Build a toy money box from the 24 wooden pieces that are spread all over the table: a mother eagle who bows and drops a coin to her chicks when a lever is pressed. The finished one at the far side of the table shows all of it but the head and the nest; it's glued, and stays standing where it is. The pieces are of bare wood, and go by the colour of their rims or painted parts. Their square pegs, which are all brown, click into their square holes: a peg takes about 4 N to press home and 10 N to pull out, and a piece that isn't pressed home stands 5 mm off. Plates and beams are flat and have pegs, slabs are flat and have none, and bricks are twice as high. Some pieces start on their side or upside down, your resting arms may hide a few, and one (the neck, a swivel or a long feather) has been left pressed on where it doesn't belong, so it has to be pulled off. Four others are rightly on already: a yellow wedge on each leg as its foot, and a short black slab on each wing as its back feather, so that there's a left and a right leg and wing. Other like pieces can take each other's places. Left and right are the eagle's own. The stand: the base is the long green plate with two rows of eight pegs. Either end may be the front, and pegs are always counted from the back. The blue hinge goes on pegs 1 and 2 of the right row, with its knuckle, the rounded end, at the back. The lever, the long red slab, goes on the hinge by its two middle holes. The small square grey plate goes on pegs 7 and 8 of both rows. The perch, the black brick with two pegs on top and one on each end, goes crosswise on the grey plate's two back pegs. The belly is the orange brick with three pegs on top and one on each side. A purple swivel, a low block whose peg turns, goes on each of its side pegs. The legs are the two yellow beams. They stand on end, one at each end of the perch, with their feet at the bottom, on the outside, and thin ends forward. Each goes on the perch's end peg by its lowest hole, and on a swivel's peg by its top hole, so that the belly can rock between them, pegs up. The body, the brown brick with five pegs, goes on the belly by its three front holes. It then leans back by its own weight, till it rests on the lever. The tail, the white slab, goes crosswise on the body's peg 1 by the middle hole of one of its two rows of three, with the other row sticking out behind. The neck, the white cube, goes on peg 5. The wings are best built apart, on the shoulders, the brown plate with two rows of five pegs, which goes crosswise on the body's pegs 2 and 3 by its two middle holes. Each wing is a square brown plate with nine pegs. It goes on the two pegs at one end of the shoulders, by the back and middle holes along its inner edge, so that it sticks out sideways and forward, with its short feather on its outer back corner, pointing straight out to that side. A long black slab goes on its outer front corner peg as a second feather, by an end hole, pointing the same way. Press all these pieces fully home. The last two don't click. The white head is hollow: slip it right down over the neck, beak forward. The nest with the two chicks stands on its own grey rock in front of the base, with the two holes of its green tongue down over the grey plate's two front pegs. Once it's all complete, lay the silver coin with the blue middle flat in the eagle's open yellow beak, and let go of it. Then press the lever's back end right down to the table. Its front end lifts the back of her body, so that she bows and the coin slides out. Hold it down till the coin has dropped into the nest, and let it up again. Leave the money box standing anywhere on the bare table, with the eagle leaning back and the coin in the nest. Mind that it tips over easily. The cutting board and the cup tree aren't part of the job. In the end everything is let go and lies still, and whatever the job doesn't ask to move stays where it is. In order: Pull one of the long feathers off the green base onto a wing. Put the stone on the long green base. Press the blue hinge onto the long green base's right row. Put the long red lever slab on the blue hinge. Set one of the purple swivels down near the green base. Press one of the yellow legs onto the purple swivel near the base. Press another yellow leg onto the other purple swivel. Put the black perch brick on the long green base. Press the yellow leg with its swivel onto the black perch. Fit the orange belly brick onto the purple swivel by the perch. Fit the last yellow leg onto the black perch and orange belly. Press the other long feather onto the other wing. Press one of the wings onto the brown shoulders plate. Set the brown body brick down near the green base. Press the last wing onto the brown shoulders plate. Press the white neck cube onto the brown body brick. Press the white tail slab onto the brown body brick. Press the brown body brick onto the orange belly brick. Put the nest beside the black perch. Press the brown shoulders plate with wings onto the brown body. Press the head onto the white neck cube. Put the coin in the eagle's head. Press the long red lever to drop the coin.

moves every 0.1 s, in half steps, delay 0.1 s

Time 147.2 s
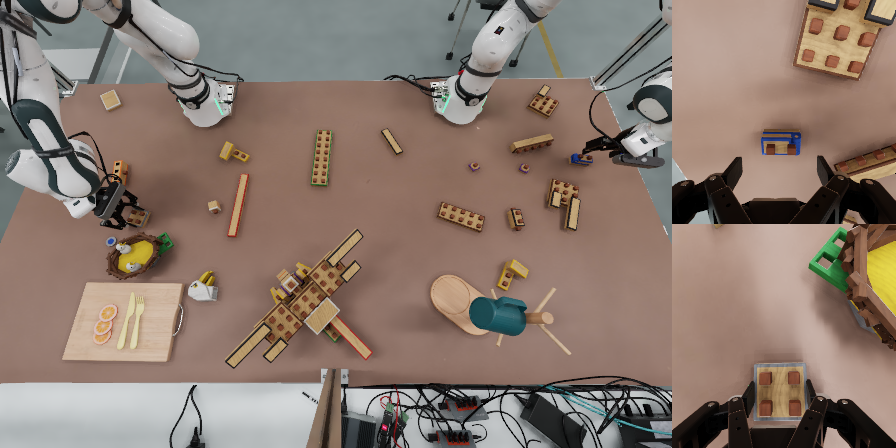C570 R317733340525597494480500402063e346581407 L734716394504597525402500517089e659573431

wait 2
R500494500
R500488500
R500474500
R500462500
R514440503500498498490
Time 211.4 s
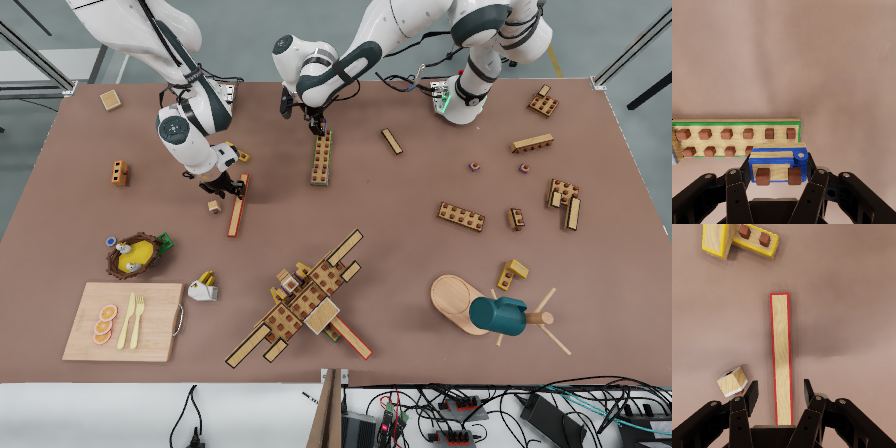C570 R408716353500600500600500492060e373567428 L486720428525597501506497600063e574595418

L490498501
L492494498
L494490494
L496488492
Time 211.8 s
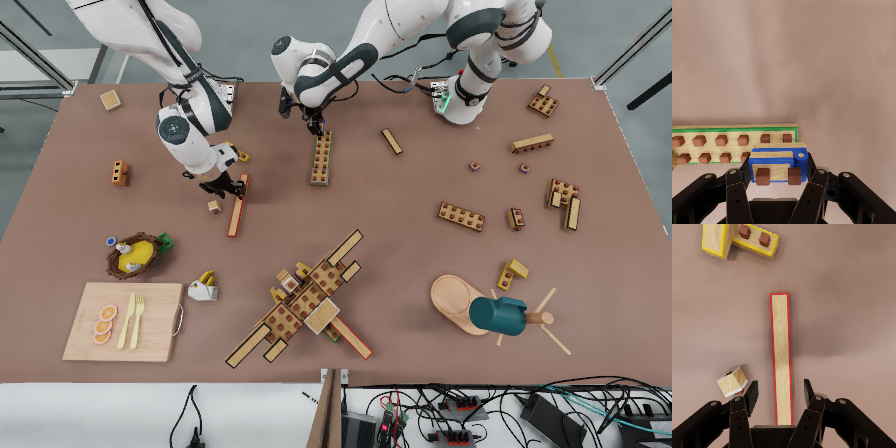C570 R408716353500600500600500492060e373567428 L484721430525597501507497600063e572597418

L498486492
L498486494
L498488496
L500490500
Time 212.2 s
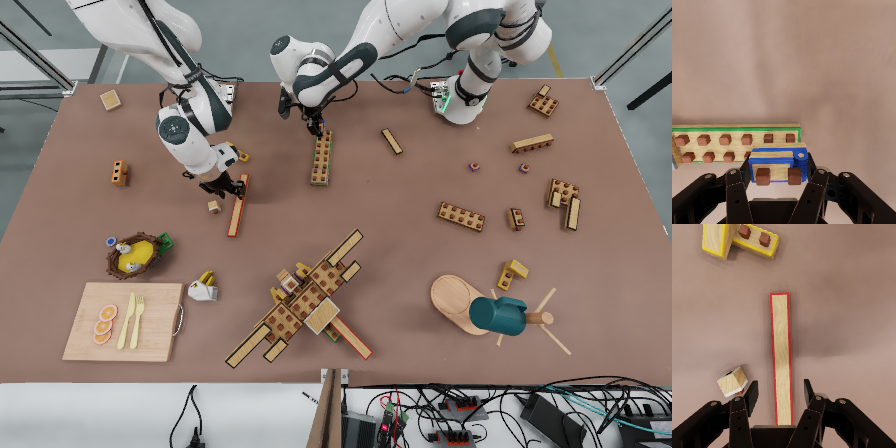C570 R408716353500600500600500492060e373567428 L484721429526597499507499600063e572597418

L500492502
L502496502
hold
hold
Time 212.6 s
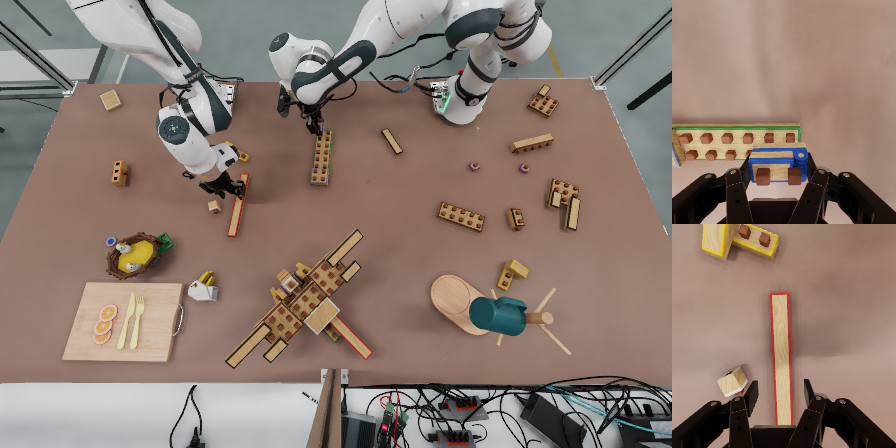C570 R408716353500600500600500492060e373567428 L484720429526597498507500600063e572597419

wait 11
L500506500
L496512498
L496512498502502500490
L496518498
L496522498
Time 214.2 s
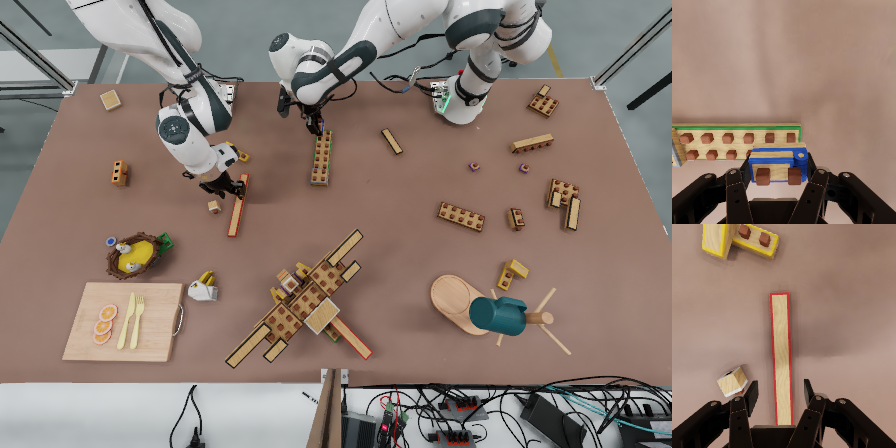C570 R408716353500600500600500492060e373567428 L484720429526597498507500600063e572597418

L494524498
L494526498
L492522498
L490518497
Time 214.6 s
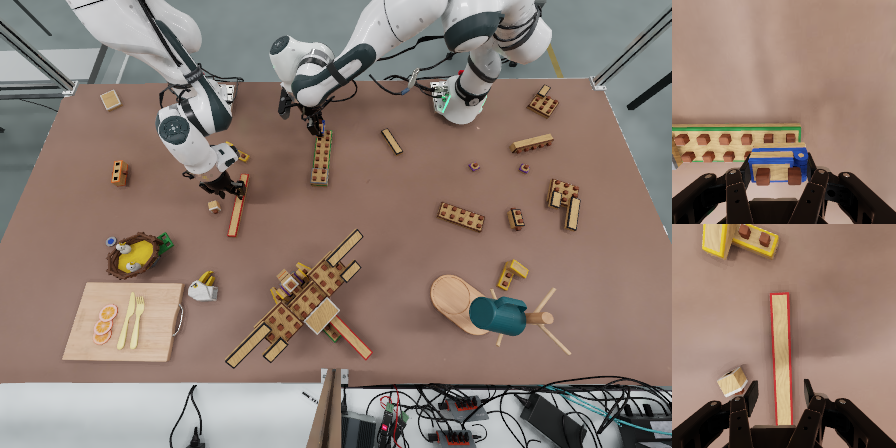C570 R408716353500600500600500492060e373567428 L484722429527596498507500600063e571598418

L488514497
L488510497
L488508497
L490506497
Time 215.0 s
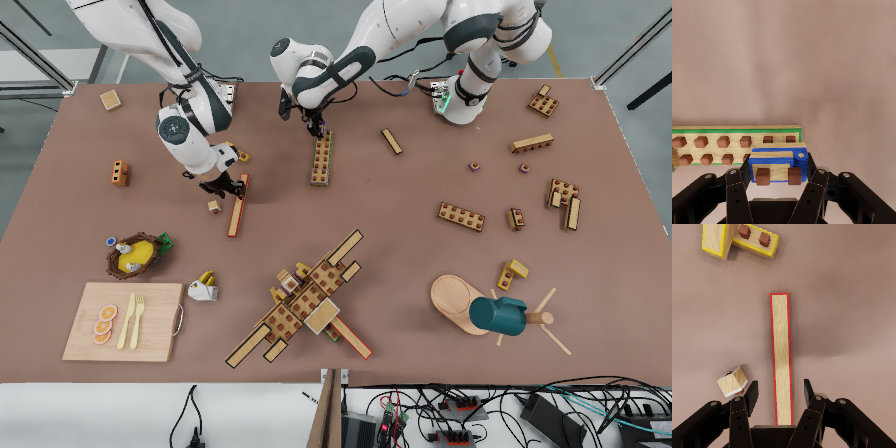C570 R408716353500600500600500492060e373567428 L484723429526597499507499600063e571599417

L492504500
L494502500
L494500500
L494498500
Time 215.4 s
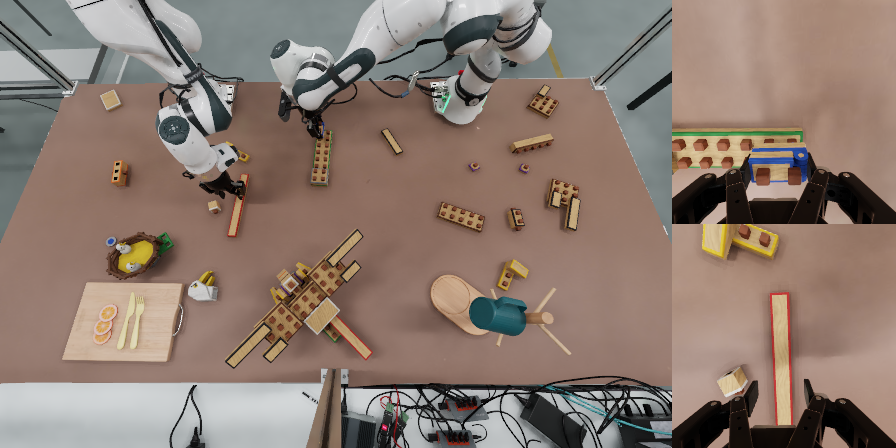C570 R408716353500600500600500492060e373567428 L484724428526597499507499600063e571599417

L496498500
hold
hold
hold
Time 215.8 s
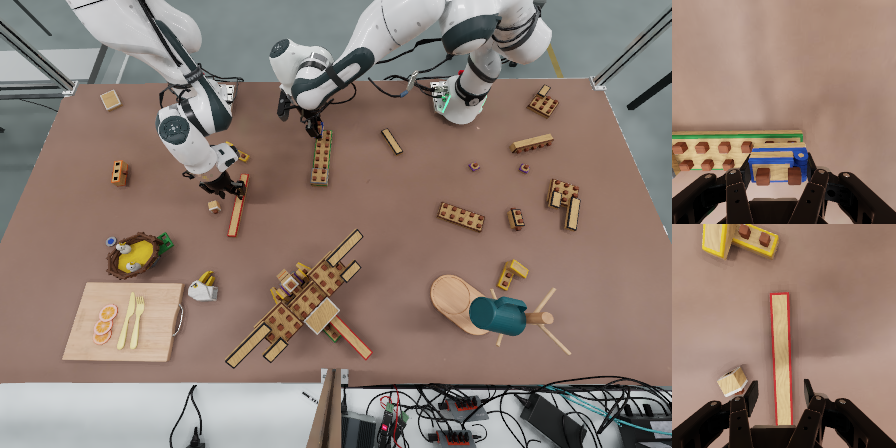C570 R408716353500600500600500492060e373567428 L483724428525597499508499600063e570600418

L504500500
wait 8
L500500502
L500504502500500502490
L500506502
L500508502
L500508502
L500506502
L500506500
L498504500
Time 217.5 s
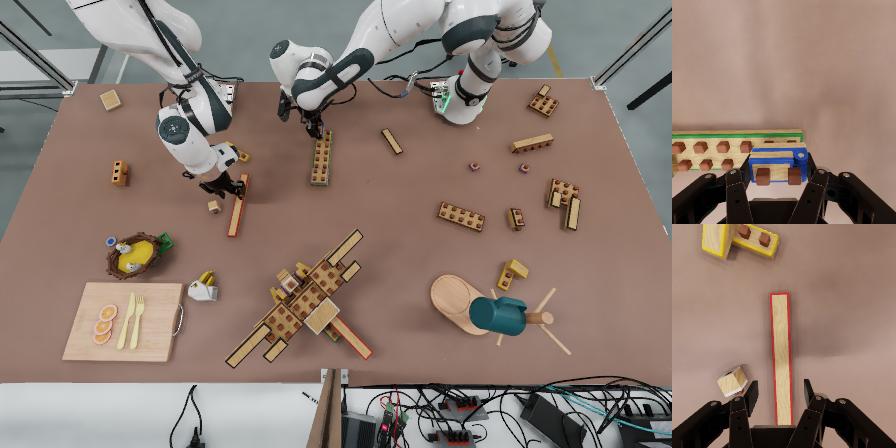C570 R408716353500600500600500492060e373567428 L483724428526597499508499600063e570600418

L498504500
L498504500
hold
L502504498
L504502498
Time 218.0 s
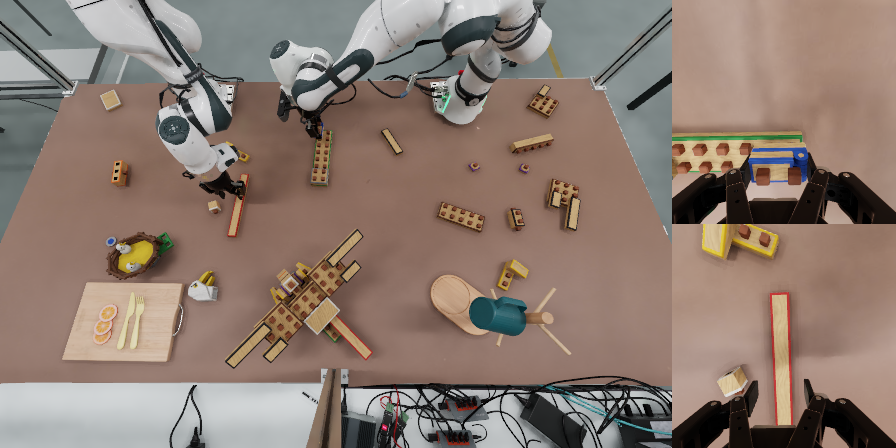C570 R408716353500600500600500492060e373567428 L483725429525597499508499600063e570600418

L504500500
hold
hold
hold
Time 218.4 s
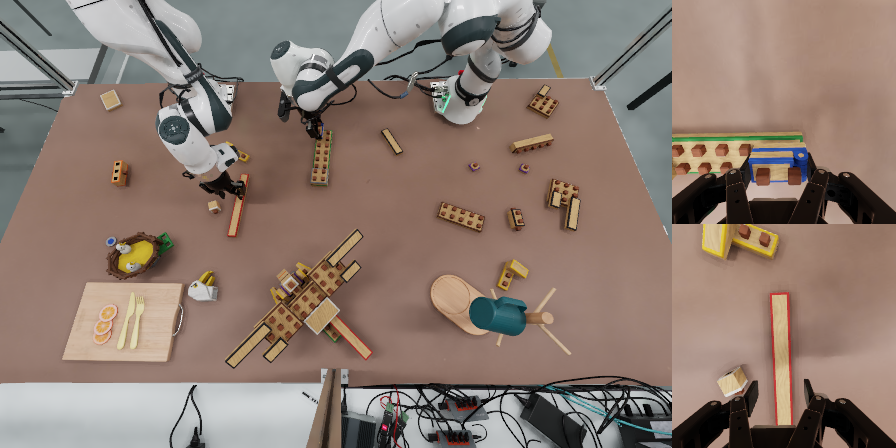C570 R408716353500600500600500492060e373567428 L483725428525597499508499600063e570600418

hold
L502496498
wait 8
L502502500
hold
L500506500
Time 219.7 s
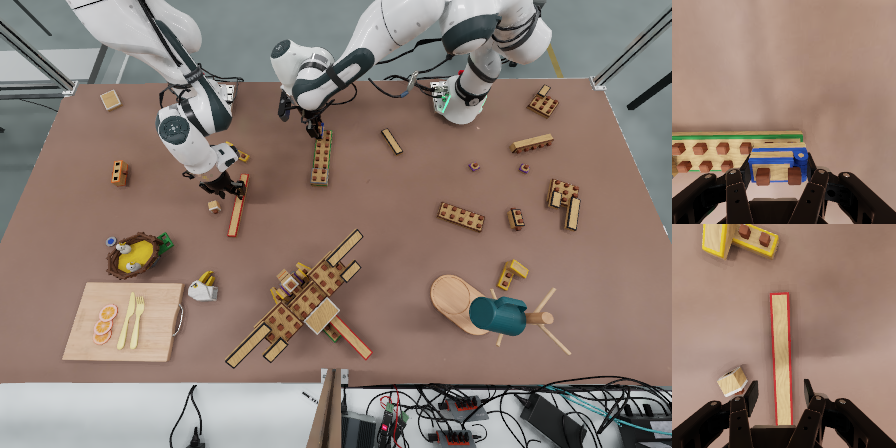C570 R408716353500600500600500492060e373567428 L483725428525597498508500600063e570600418

L500508500
L500510500
L500512500
L498512500
L498514500
L498512500
L496510500
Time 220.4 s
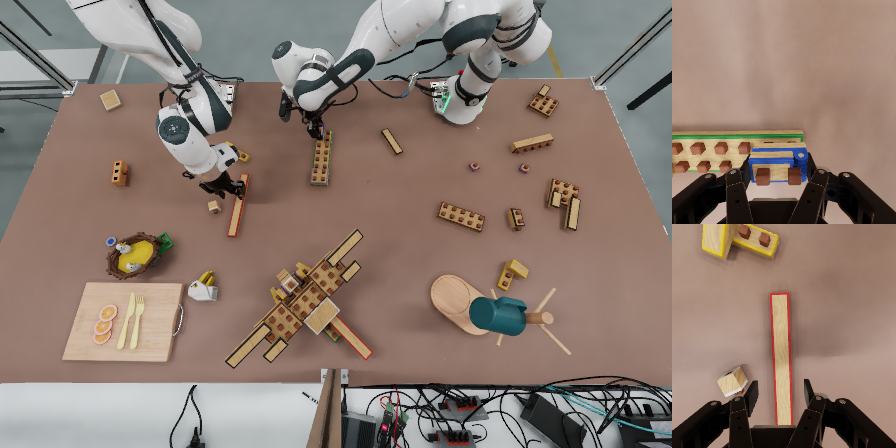C570 R408716353500600500600500492060e373567428 L484726428525597498508500600064e570600418

L496510500
L496510500
L496510500
L496510502
L496510502
L496510502
L496508498
L496508496
L498508496
L500508496
L502508500
L502508502
L504508504
L504506506
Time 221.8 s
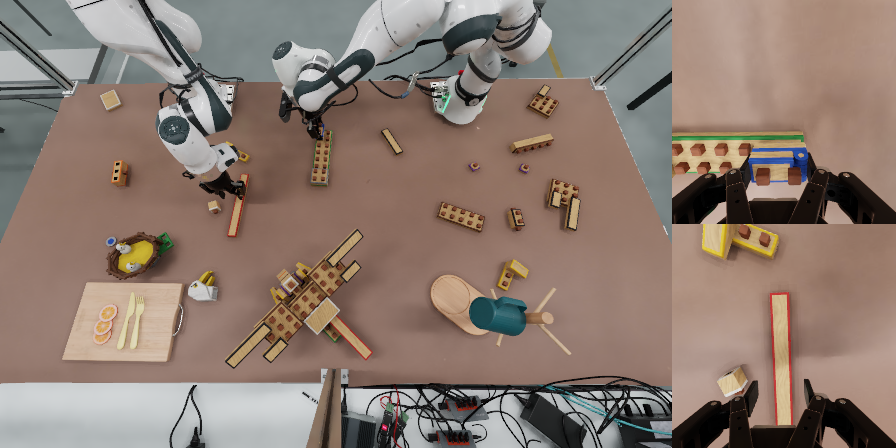C570 R408716353500600500600500492060e373567428 L483726428524597498508500600063e570600418

L500504508
L496502508
L492502506
L490502505
L490502501
L488502499
L490502495
L492502494
L494502494
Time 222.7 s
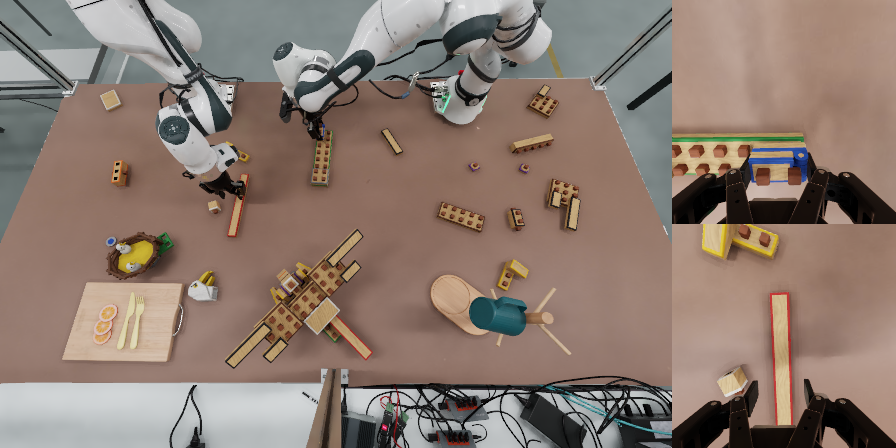C570 R408716353500600500600500492060e373567428 L484726428524597498508500600063e570600418

L498502496
L500500500
L502500502
L502500506
L503500510
L499500514
L497498516
L491498514
L487498513
L486498509
L482498507
L484498501
L484498497
L488498501
L494500506
L494500506
L494500506
L494500506
L494500506
L494500506
L494500506
L494500506
L494500506
L494500504
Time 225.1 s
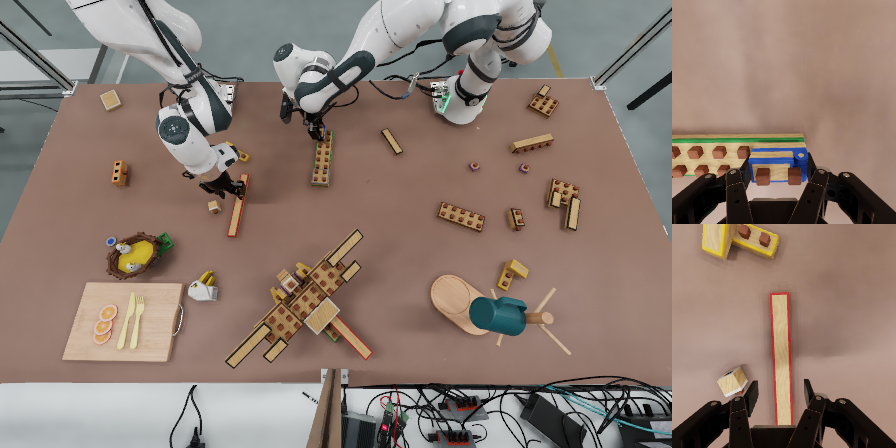C570 R408716353500600500600500492060e373567428 L484727428524597498508500600063e570600417

L496500504
hold
hold
hold
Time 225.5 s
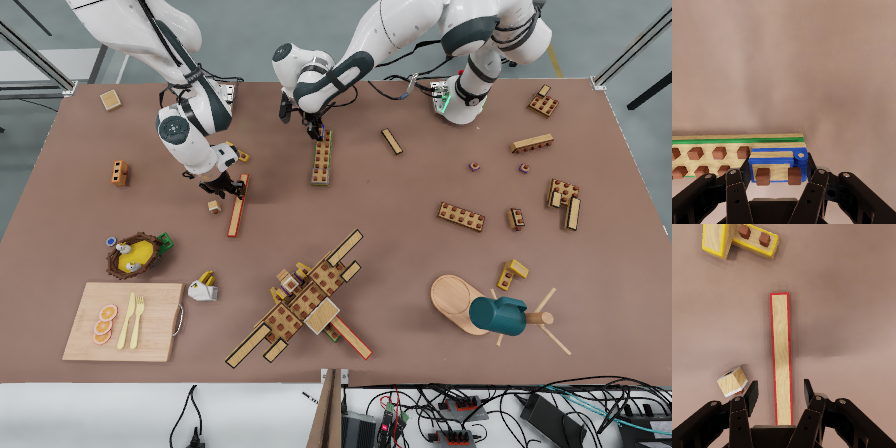C570 R408716353500600500600500492060e373567428 L483727428525597498508500600063e570601417

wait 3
L500502500
L500506500
L500510500
L502516500
L502520500
L504526500
L504530500
L504534500
L506540502
L506544502
L506542502
L506540502
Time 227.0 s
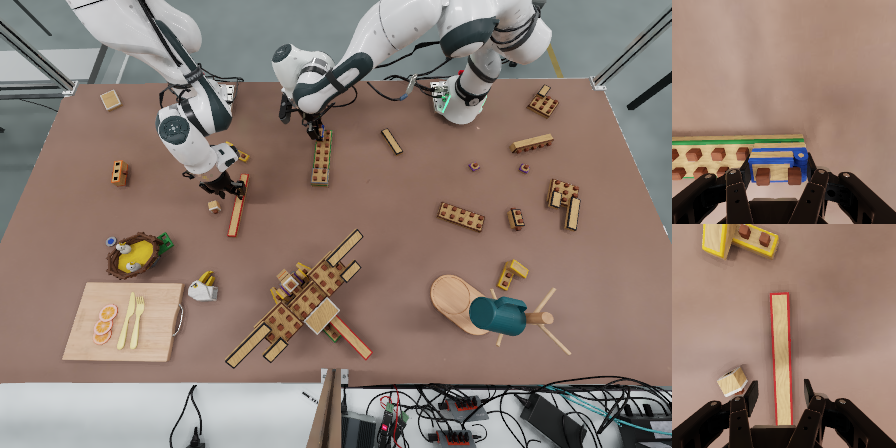C570 R408716353500600500600500492060e373567428 L483728428525597498508500600064e569601417

L506538502
L506534500
L506534500
L506534500
L506534500
L506534500
L506524500
L504512500
L504504500
L502496498
L502496498500500500526
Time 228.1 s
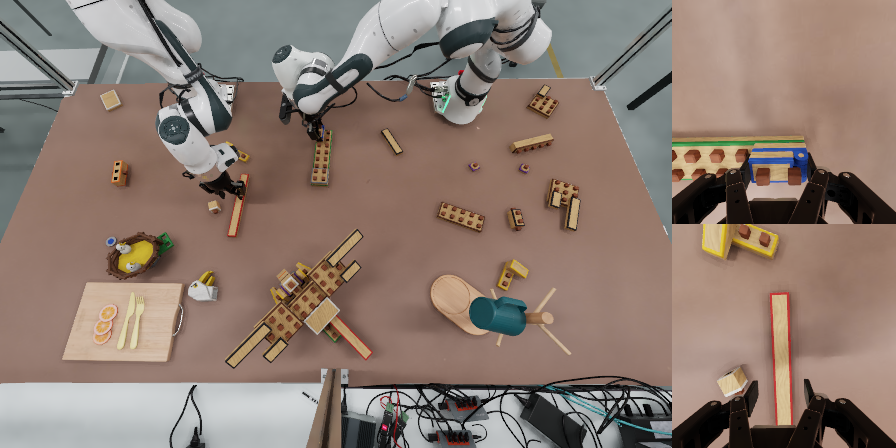C570 R408716353500600500600500492060e373567428 L483728429525597498508500600064e569602417

L502496498500500500526
L502496498500500500526
L502496498500500500519
L502496498500500500505
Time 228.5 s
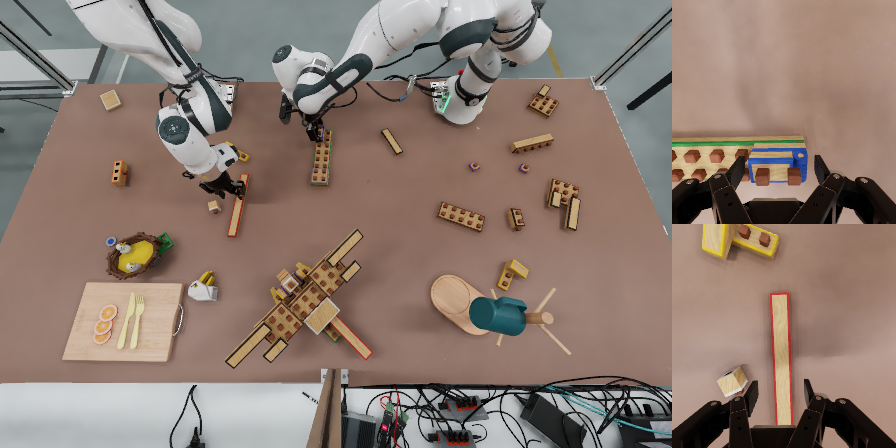C570 R408716353500600500600500492060e373567428 L483728429525597498508500600087e569602417

L502496498
L502496498
L502496498
L502496498
L502496498
L502496498
L504496498
L502492498
L502488498
L498476498
L496466498
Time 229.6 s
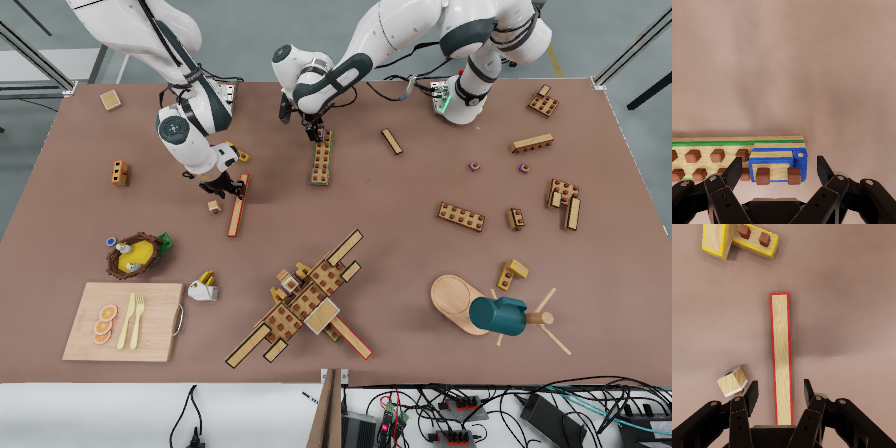C570 R408716353500600500600500492060e373567428 L483728429525597499508500600089e569601417

L494452500
L492442502
L490436503
L488432503
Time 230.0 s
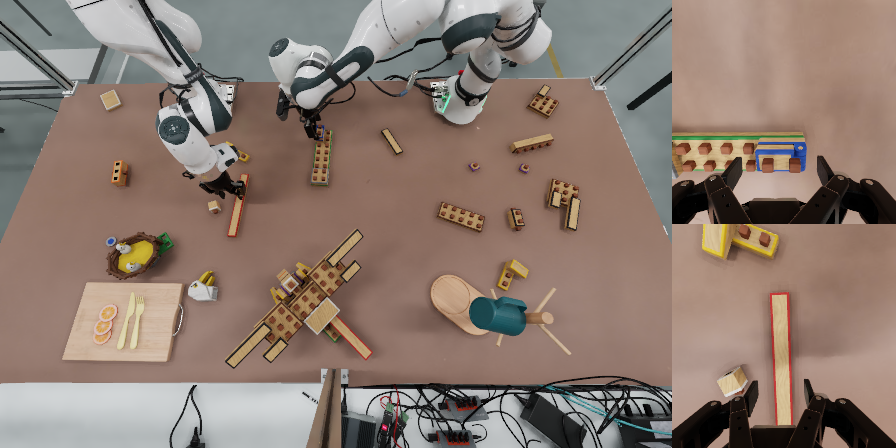C570 R408716353500600500600500492060e373567428 L482723428525597498507500600089e570600418

L492450504
L496470502
L502490502
L504500504
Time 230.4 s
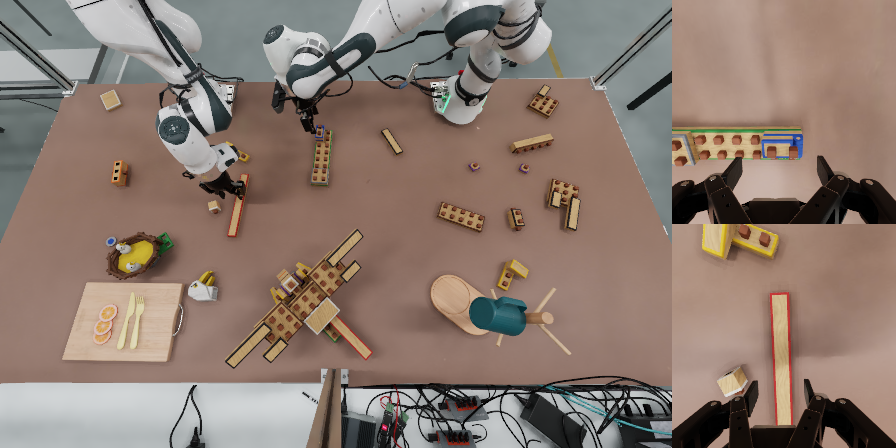C570 R408716353500600500600500492060e373567428 L480714428524597498507501600089e571597420

L504502504
L504502504
L502502502
L502502502
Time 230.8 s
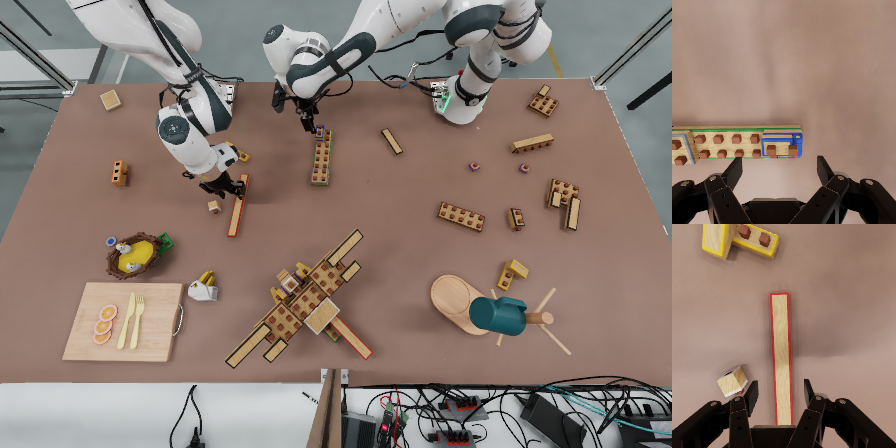C570 R408716353500600500600500492060e373567428 L480714428525597498508500600089e571596420

hold
hold
hold
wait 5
L496476500500500500470
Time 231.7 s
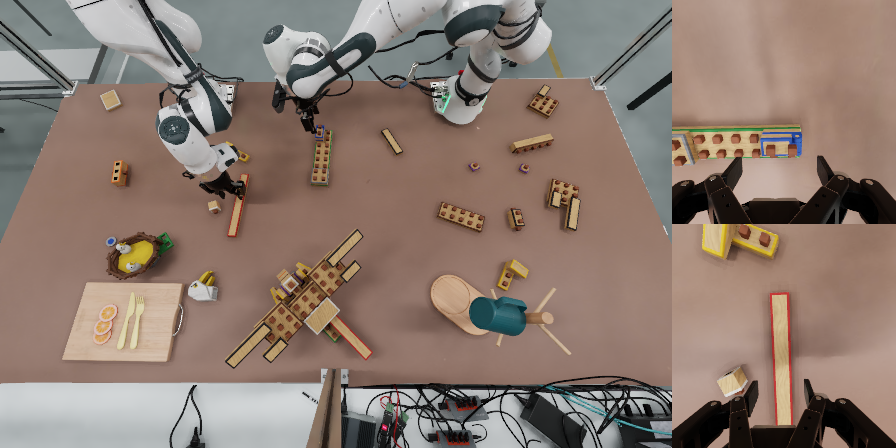C570 R408716353500600500600500492060e373567428 L480714429525597498508500600089e571596420

L494450498500500500470
L493406490500500500471
L493370480498500502489
L494344460
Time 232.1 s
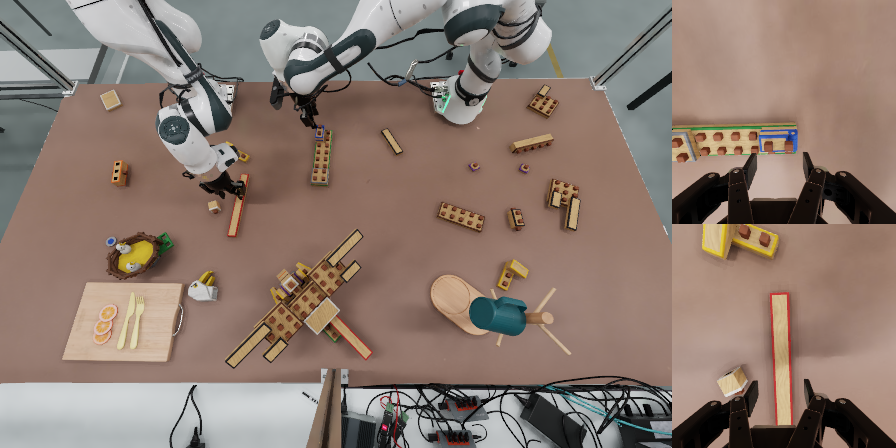C570 R408716353500600500600500492060e373567428 L480711430526597500508498600059e572596420

L497332446
L494348418
L491370397
L490424389
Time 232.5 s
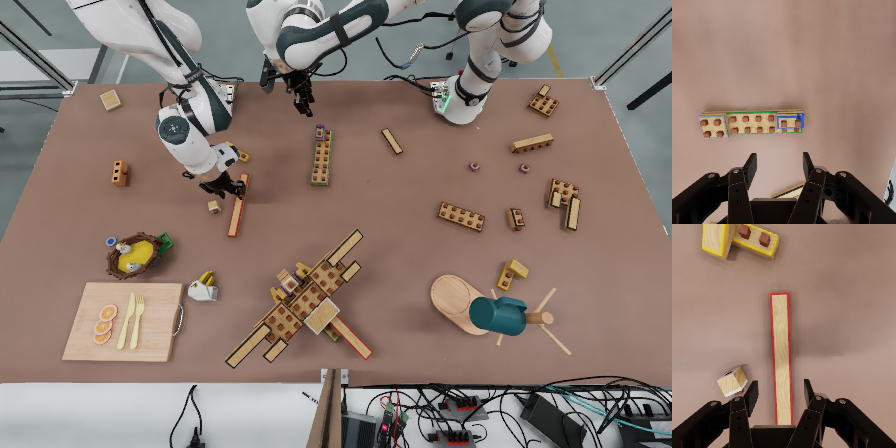C570 R408716353500600500600500492060e373567428 L478686422525597498509500600059e576590422

L490472389
L492506391
L490518421
L502526424498502496500
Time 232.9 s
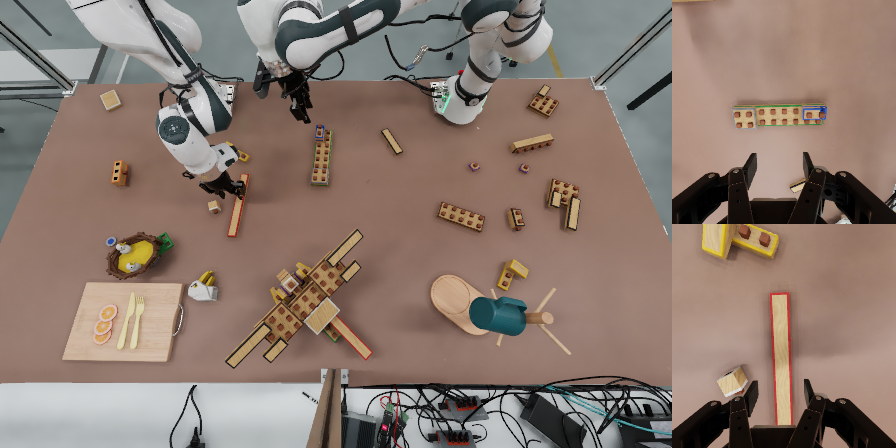C570 R408716353500600500600500492060e373567428 L477679407525597498508500600059e578590421

L514524421492508494500
L514516433490508495500
L518500453481518489500
L523486475473526483500
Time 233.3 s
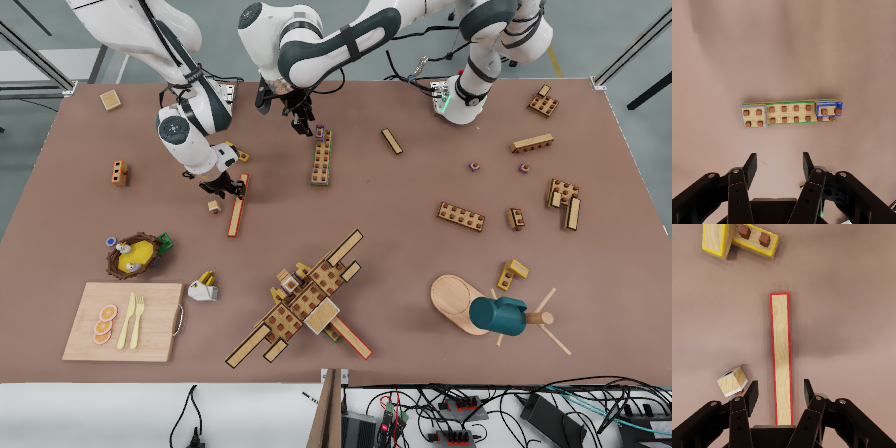C570 R408716353500600500600500492060e373567428 L480683398527596499511498599059e576592418

L526476493467534476500
L526470505463540474500
L528466509463542474500
L532464506463542472500
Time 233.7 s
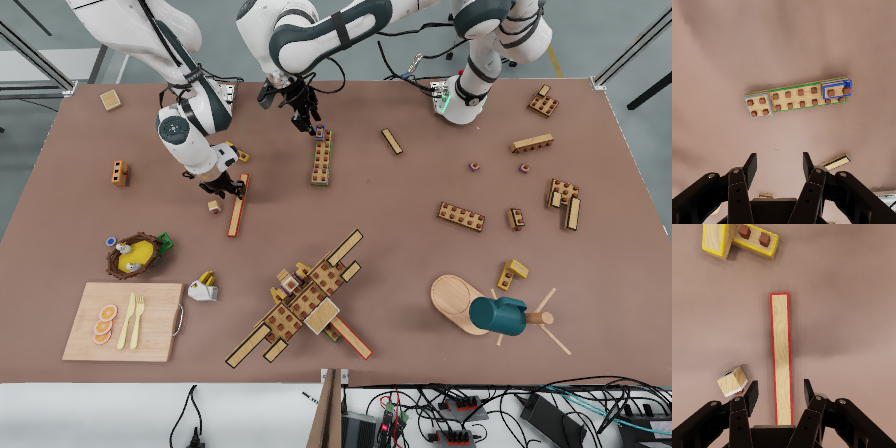C570 R408716353500600500600500492060e373567428 L484682400537592484527506596059e574592421

L538464502463542472500
L542464498463542470500
L546464498463544470500
L548464500464544468500
